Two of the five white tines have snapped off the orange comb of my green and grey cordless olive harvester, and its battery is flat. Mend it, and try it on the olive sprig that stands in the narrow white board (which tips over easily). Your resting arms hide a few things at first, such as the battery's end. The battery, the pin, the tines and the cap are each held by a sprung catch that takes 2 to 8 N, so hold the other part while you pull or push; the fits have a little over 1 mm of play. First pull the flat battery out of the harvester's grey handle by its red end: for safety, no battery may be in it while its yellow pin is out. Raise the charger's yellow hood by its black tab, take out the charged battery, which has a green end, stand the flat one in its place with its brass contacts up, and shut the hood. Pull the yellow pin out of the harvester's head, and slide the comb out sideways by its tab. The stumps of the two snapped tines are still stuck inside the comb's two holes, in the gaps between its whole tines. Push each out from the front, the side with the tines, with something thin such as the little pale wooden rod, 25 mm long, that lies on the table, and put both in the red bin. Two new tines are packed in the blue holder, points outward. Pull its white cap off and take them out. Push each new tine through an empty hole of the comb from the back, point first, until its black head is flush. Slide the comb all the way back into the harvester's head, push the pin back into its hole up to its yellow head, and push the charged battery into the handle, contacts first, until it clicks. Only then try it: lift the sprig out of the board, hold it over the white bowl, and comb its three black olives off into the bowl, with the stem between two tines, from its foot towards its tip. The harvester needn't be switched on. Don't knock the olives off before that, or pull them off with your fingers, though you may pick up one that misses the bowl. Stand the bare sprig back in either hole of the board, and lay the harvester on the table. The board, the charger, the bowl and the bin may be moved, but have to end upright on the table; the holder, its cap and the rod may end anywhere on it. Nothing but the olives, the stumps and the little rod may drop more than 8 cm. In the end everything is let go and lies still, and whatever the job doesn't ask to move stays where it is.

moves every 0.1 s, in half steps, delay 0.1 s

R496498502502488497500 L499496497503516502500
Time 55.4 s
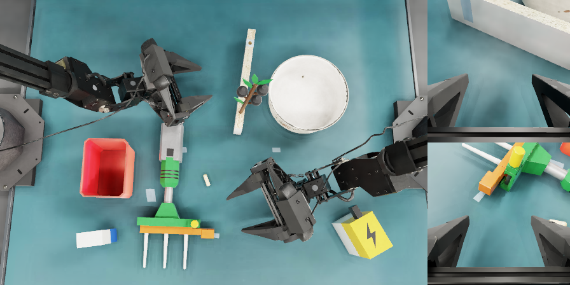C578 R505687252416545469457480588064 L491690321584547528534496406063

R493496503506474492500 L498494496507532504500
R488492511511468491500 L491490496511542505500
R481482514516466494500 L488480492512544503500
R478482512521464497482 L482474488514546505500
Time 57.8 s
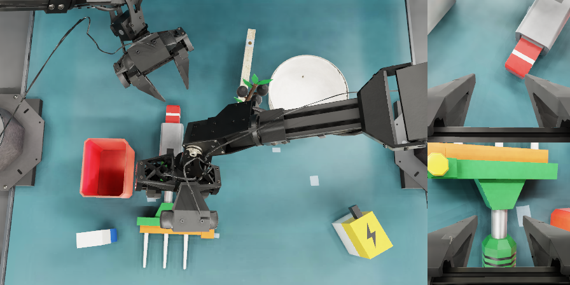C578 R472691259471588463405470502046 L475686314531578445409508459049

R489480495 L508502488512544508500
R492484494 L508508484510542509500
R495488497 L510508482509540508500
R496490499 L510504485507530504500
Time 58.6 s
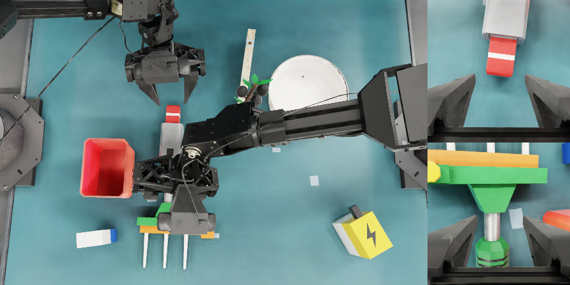C578 R471690258469587462405468503046 L473690311500585447400497496049

L511500488503516499500
L513494492501510498500
L513492495501504496500
L515490496
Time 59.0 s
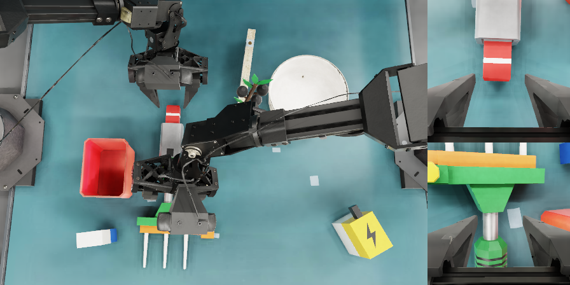C578 R470689258469587462405468503046 L473691310495585448400495502049

L513492495
L515490496
L512492496
L509494497
L506496499
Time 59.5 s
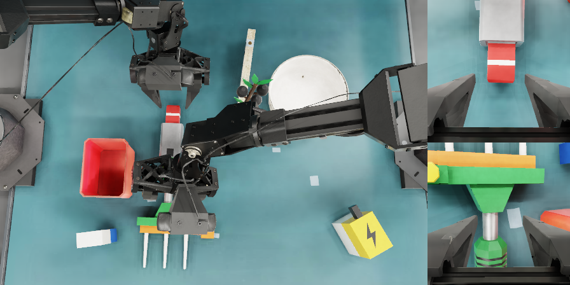C578 R470689258469587462405468503046 L474691309496585448400497503049

L503496499
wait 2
R504520505 L497510486500502500500
R506542509499498497500 L494526474500504500500
R508546510 L490530472
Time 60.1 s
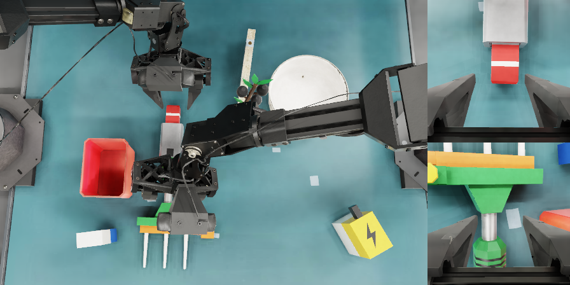C578 R470689257468587462406466503046 L475691308497586448400499504049

R510546509500500493500 L490526476
R510540509500502493500 L489522488
R509536508500502493500 L488518492
R509532508 L487516494
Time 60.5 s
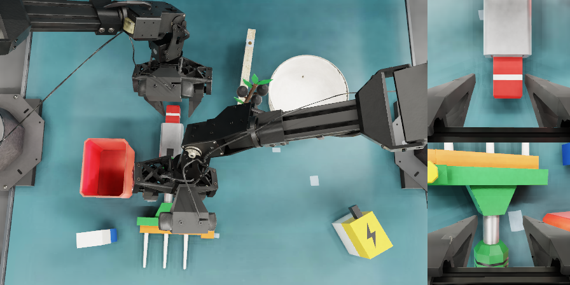C578 R470692257468587461406467503046 L476693306497586449400500505049

R509532511 L489514495
R509528508 L487514494
R509528508 L487514494
R507522507501500496480 L487514494498500506486
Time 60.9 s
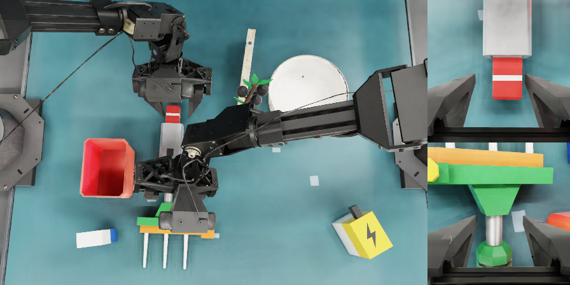C578 R471694258470587461405468503046 L475694305497586448400499505049

R504512505501500498480 L492508494499500504486
R503506502500500500488 L495504497501500503492
L497504501
L497504501
